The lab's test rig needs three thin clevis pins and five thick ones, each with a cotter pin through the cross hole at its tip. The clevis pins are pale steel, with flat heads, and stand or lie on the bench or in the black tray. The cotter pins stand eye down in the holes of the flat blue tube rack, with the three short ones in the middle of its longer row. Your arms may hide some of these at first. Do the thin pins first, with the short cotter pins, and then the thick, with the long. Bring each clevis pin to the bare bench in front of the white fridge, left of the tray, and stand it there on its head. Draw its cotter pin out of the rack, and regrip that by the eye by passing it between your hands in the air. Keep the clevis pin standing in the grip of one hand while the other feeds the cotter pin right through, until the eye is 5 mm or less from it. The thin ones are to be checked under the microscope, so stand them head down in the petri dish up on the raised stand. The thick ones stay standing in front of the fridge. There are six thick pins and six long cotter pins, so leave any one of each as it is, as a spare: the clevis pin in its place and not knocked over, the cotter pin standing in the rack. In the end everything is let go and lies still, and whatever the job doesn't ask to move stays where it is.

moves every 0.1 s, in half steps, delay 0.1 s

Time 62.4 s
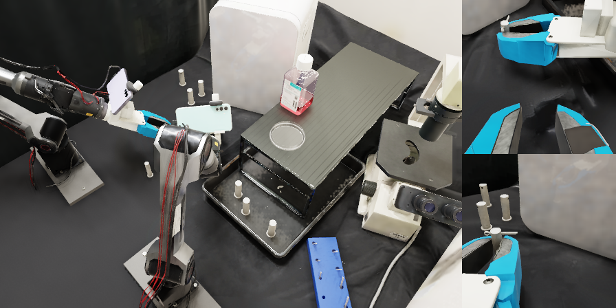C552 R485707454502531595600500498011 L454703427576563517532487406032

R527422478503514504490 L452498436480498515500
R530420473503514504490 L456494434480498517500
R532420471502514502490 L456494432481498519500
R540420470500516502490 L457498440487496524500
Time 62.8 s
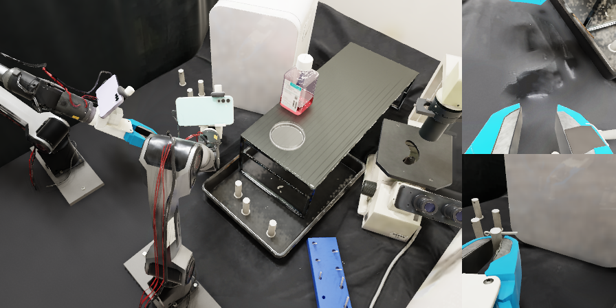C552 R490695451509530595600500491011 L446703416570571510534480408032

R546422467500518502490 L460500445492494527500
R548424467501518504490 L464500449496494529500
R550424467503518504490 L467508456500492528500
R554420466504518501490 L472512464504492528500
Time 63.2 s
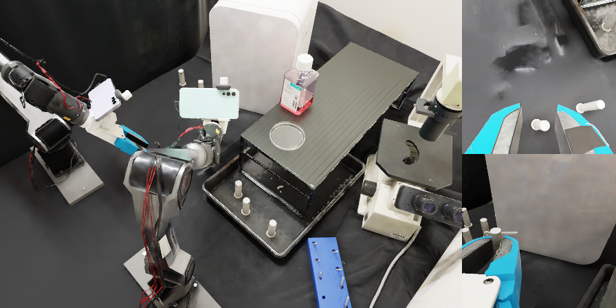C552 R497686445518532593598500481011 L440703408559580509539482410032

R554420466504518501490 L475512469506492525500
R557422463506518501490 L482512474507494523500
R561426461506520501490 L485514478507494519500
R563430461506520499490 L487514482507496517500
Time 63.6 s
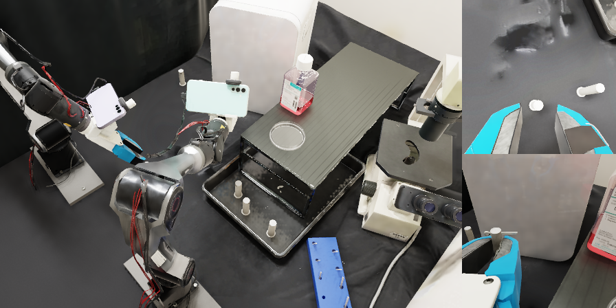C552 R507677438528532591595501470011 L437704404548587515544491411032

R565436458504520499490 L492514487508496515500
R568442456504522499490 L495512493508496513500
R568446456504522499490 L497512494508496511500
R568456454504522497490 L497508494503498508500
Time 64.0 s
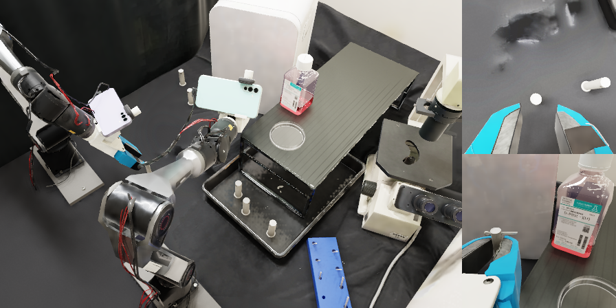C552 R517671431539532587591501459011 L436706403542589519547497412032

R572462451506524497490 L497506494
R572466451506524497490 L497504494
R573474449504524497490 L497502494
R566482452502522498490 L497502494
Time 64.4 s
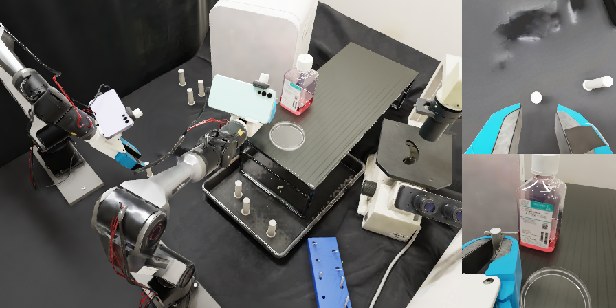C552 R529668423550531581585501447011 L436707403541589519547498412032

R556488457502520498490 L497502496
R534488473502512498490
R527486478504510497490
R525484480504508497490
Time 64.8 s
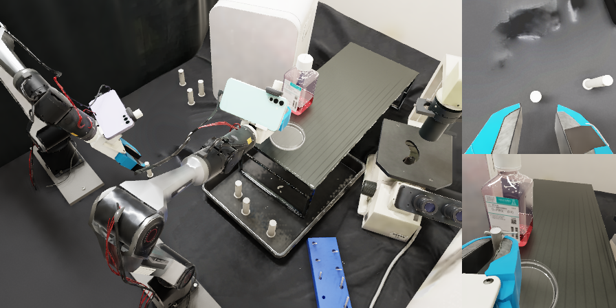C552 R537669418557532576580501439011 L436707403540590520547498412032

R527484480503508495490
R526482482503508495490
R520482487503506495490
R517484489504506497490
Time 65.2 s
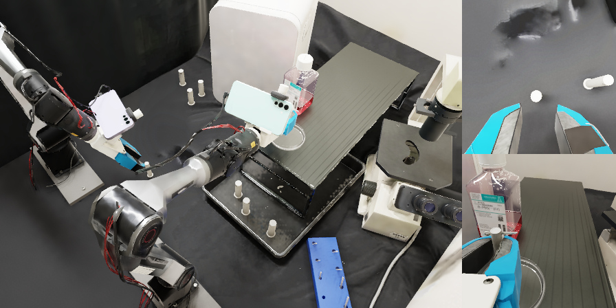C552 R541669415560532573577501436011 L436707403540590520547498412032

R515486490506506497490
R515488490503504495490
R515490490503504495490
R513488494
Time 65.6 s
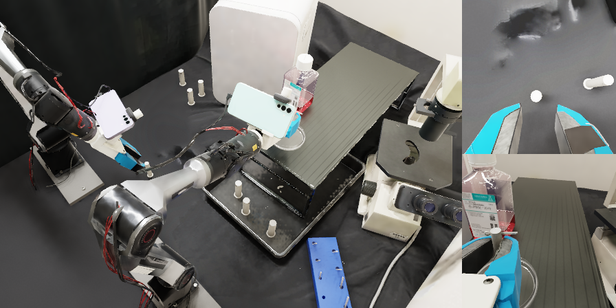C552 R543670413563532571575501434011 L436707403540590520547498412032

R506488499
R504486501
R502488502
R500488502
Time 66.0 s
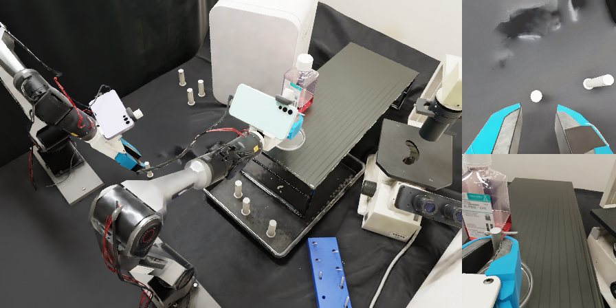C552 R544669412563531571575501433011 L436707403540590520547498412032

R501488504
R501488504
R501488504
R500492502
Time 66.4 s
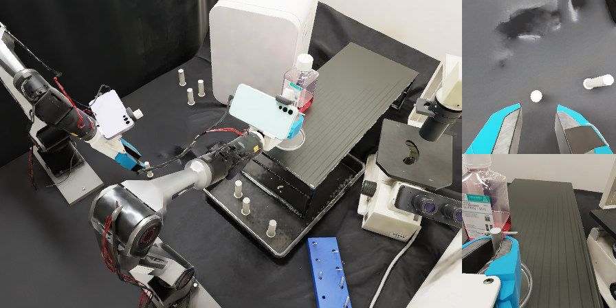C552 R544669412563530571575501433011 L436707403540590520547498412032

R500494502
R500494502
R500496502
hold
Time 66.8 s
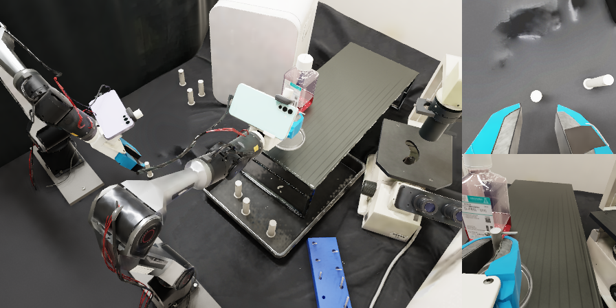C552 R544669412563530571575500434011 L436707403540590520547498412032

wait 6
R500510500 L504510501
R500522500 L508522503
R498530500 L515532506
R498538498 L517536506
R496538499 L517534506
